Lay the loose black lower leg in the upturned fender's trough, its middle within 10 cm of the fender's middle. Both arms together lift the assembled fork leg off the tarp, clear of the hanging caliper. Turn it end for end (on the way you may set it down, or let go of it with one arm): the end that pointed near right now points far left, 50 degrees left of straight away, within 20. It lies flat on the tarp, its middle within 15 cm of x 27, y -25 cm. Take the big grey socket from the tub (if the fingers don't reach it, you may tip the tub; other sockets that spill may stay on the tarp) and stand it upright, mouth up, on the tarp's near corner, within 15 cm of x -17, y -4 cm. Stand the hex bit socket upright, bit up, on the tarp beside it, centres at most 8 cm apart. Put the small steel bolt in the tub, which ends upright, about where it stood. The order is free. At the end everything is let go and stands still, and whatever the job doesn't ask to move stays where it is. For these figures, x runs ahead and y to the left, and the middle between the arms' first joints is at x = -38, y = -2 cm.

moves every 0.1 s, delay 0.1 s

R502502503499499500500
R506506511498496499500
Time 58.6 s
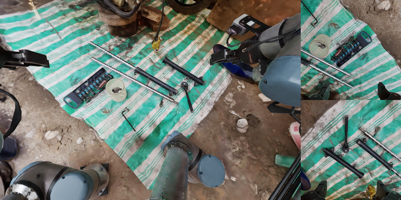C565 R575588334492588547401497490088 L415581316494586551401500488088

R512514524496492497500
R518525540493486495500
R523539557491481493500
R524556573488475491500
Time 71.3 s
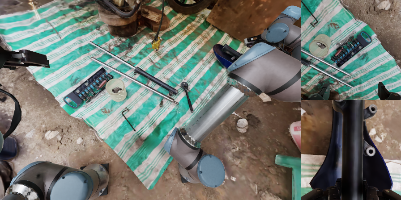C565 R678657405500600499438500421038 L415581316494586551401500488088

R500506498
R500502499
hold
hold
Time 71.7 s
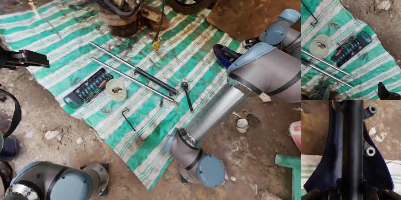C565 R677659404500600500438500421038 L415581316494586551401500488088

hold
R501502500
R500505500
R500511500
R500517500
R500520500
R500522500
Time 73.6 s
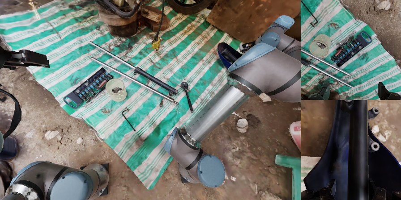C565 R678666403500600500438500421060 L415581316494586551401500488088

R487471484
R487452483
R482436479
R477426475
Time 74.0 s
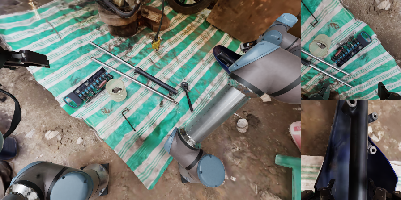C565 R675661400500600500438500421060 L415581316494586551401500488088

R467426468
R459430461
R452434456499500500505
R460452464499500500505
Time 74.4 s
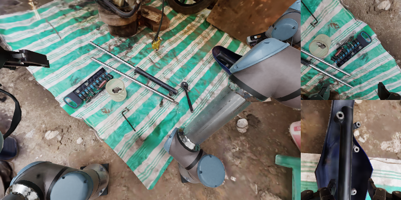C565 R668643393500600500438500421060 L415581316494586551401500488088

R458454462499500500505
R456455460500500500507
R451451456
R447447452
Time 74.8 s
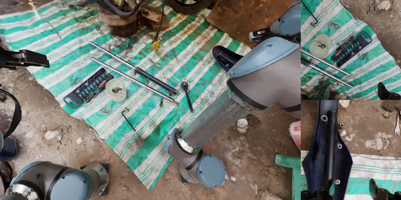C565 R658631384500600500438500421065 L415581316494586551401500488088

R445445450
R457458462
R456457461
R455456460
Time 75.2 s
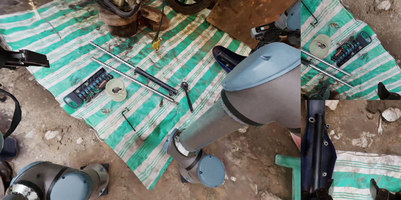C565 R646619373500600500438500421067 L415581316494586551401500488088

R458458462499500501505
R460461465499500501505
R471472475500500500505
R481482484500500500505
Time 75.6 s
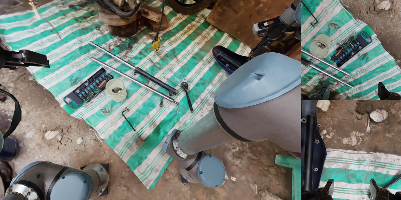C565 R636609365500600500438500421069 L415581316494586551401500488088

R489490491
R494496495
R497498497
R498499498
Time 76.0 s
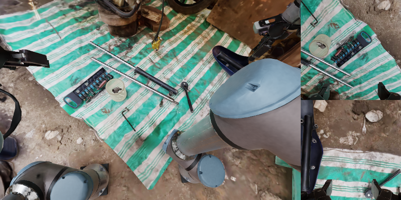C565 R632605362500600500438500421072 L415581316494586551401500488088

hold
hold
hold
hold
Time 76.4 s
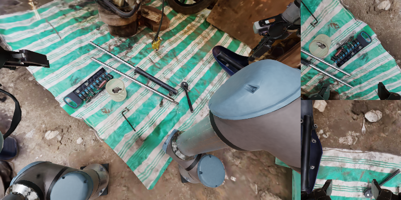C565 R632605361500600500438500421072 L415581316494586551401500488088

hold
R493506509500500502500
R470521531502500506500
R432544561504500512500
R385569589506500520500
R396561577505500517500
R419547556503500514500
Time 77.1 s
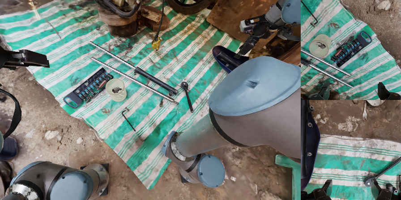C565 R618614374492600503438497421072 L415581316494586551401500488088

R387559562502500518500
R411546545501500514500
R357568556499500522500
R383554542499500518500
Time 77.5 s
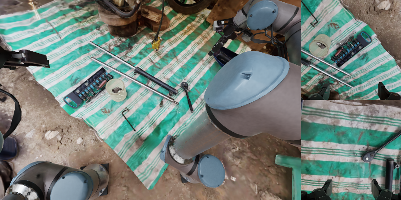C565 R594627389478597506439491421072 L415581316494586551401500488088

R409541530498500514500
R369555528496500519500
R396544519496500514500
R344562515492500521500
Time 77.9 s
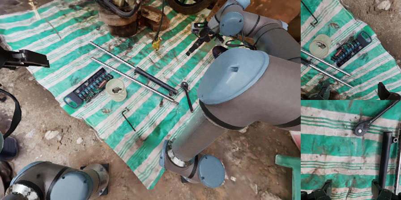C565 R567639398464593504441481421072 L415581316494586551401500488088

R376550508493500517500
R406537504494500513500
R380546494491500516500
R358553482488499518500
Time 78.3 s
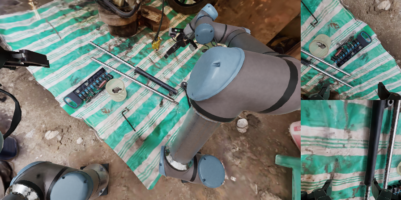C565 R537651401451587500445469423072 L415581316494586551401500488088

R377545482489499515500
R376545475488499515500
R402535476490499512500
R431525481493499508500
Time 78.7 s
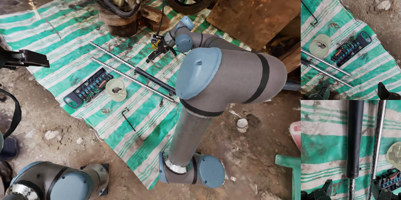C565 R506662398440580492450455426072 L415581316494586551401500488088

R457516487495500505500
R477509493497500503500
R489505497
R495503499
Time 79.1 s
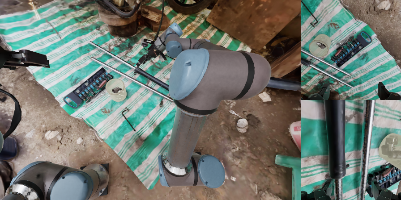C565 R493666394436576488453449428072 L415581316494586551401500488088

R498503499
R499502500
hold
hold
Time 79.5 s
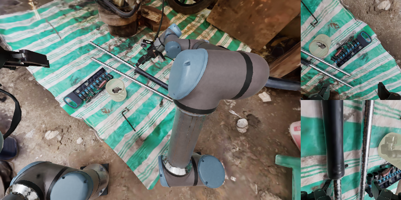C565 R492667394435575487454448428072 L415581316494586551401500488088

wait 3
L501499503
L502498510499498499500
L505496522498497497500
L508493537497494495500
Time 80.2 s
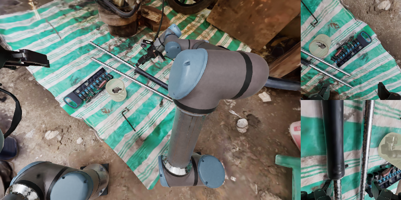C565 R492667394435575487454448428072 L415581317494586551401501488088

L511492554496492494500
L514494571495489492500
L517498587494487491500
L518505603493485489500
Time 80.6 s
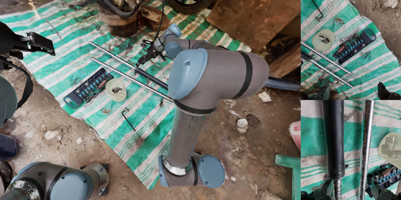C565 R492667394435575487454448428072 L418579329495588547402505482088

L519515617493483488500
L518528629492482487500
L514526602494486490500
L512538608493485490500
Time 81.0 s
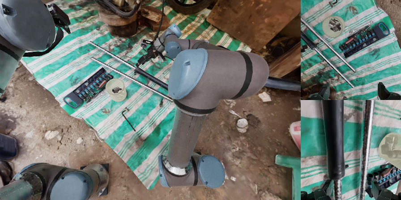C565 R492667394435575487454448428072 L423582355498591542406512469088

L511552614492483489500
L508544591494486492500
L507560601493484491500
L505575607492483490500
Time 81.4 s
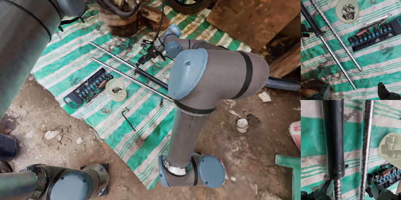C565 R492667394435575487454448428072 L426592380501593536412518456088

L504563585493486492500
L502579592492485491500
L500594593492484491500
L499578574494487493500
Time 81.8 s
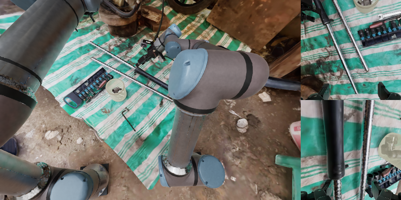C565 R492667394435575487454448428072 L427608403503595530419520444088

L498592576493485492500
L496601574493484492500
L497582557494488493500
L495591556494487493500
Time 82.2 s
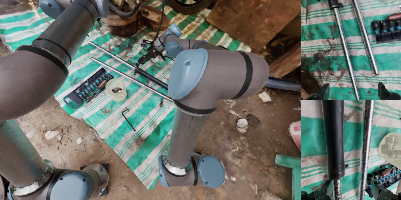C565 R492667394435575487454448428072 L427629422506597525428522434088

L495595552494487494500
L494599549494487494500
L494595543494487494500
L494583534495489495500
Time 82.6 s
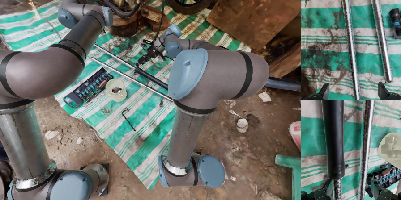C565 R492667394435575487454448428072 L427652435509597521437522425088

L495563524496492496500
L496541515497495498500
L497524508498497499500
L498513504
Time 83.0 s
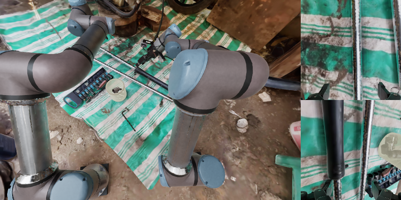C565 R492667394435575488454448428072 L426668441511598518444521420088

L499507502
L499504501
L499502500
L499502500
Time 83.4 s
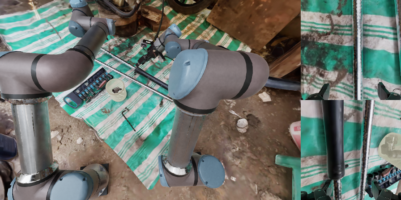C565 R492667394435575488454448428072 L425670442511598517444520420088

hold
hold
hold
hold
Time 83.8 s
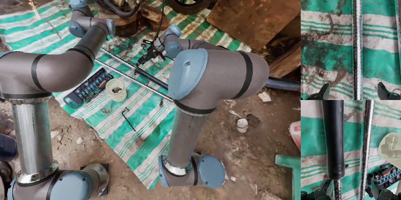C565 R492667394435575488454448428072 L425671442511598517445520419088

hold
R499502501 L500503500500500500492
R498505502 L499506501500500500492
R497509503 L499512501500500500474
R495513503 L498518502500500500474
R495513503 L497519502500500500480
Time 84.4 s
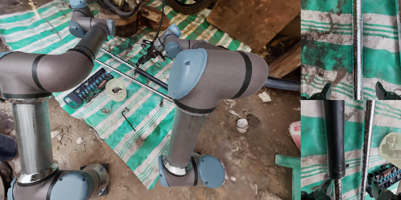C565 R492668395435575488454448428072 L425672442511598517445520419081

R494514504 L497521501500500500471
R494515504 L498522501500500500482
R494516505 L498524501500500500488
R494516505 L499524501500500500488
